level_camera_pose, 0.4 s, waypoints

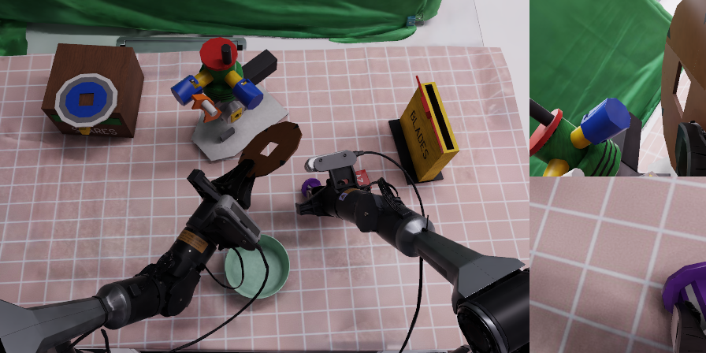R 112 875 314, -32 84 44, 93 19 32, 24. L -17 698 290, 54 4 84, 56 73 -39, 3. Camera 912, 1 93 37, 100 -1 0
R528719329468584544593519532024 L496674322554504584556573461003

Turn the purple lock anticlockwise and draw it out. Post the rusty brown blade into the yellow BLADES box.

R528721328468585543593519532000 L496673322553503584557573462000
